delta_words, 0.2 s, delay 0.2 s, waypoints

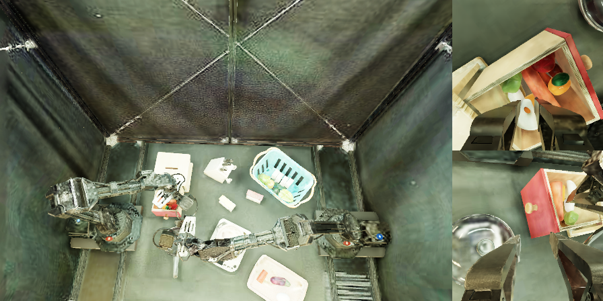R -193 1122 203, -58 65 49, 22 -45 86, 34. L -243 1171 344, -15 99 3, -57 -6 -82, 16. Camera 1259, 0 90 43, 100 0 0

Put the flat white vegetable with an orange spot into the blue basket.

R near 2 tipaway 0 close 1 L right 2 up 33 away 2 cw 1 close 16
